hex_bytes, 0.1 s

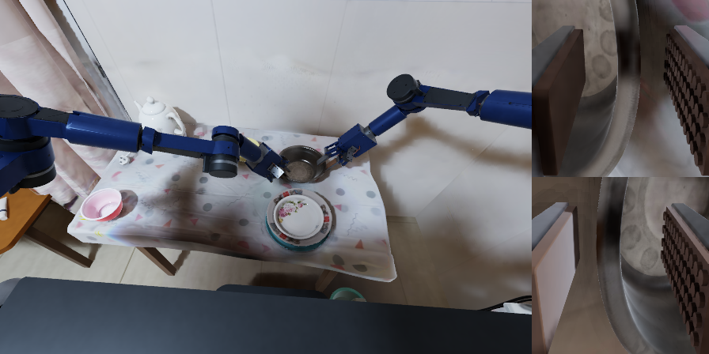R 208 617 554, -58 81 4, -81 -58 6, 30. L 58 619 513, 46 82 34, -66 57 -48, 29. Base. Head 4 51. Camera 671, 0 78 63, 100 0 0

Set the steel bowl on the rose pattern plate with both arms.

8037FE80C8008008009D080180180C8008008009C6800800800800800
